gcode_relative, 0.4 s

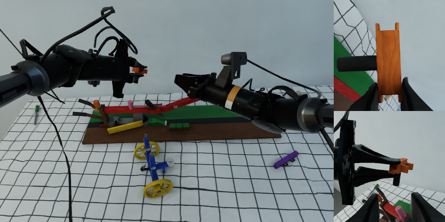R 422 3 241, 61 79 -1, 72 -55 -43, 27. L 492 116 223, 66 -54 -52, 48 -23 85, 18. Camera -9 26 550, 72 3 -70, 0 -100 -5

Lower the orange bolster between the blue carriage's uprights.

T1 G91 G1 X21.6 Y34.0 Z-11.9 A2.1 B2.1 C2.9 S27.8
T2 G91 G1 X-28.9 Y-29.2 Z17.9 A-5.3 B1.3 C-1.1 S5.7
